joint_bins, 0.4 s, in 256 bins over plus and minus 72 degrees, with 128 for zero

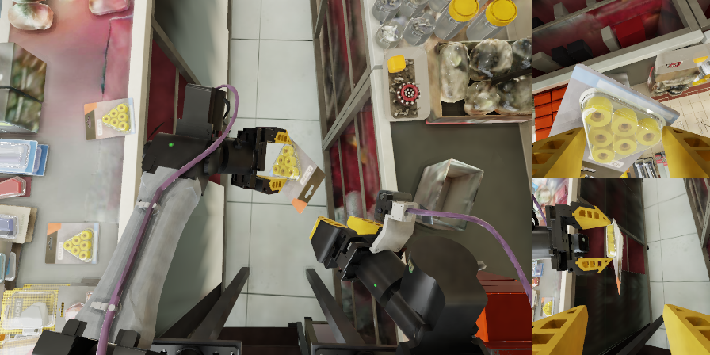R joints 5 62 53 -38 -21 25, 297 -95 216, 60 41 -68, -1 -85 -52, 58. L joints -9 116 90 -49 48 -93, 408 -8 136, 6 -76 -64, 97 -11 22, 60. Camera 306 -2 697, 13 4 -99, 1 -100 -4

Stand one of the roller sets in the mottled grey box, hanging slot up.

131 132 126 132 129 130 160 127 128 128 129 127 126 136
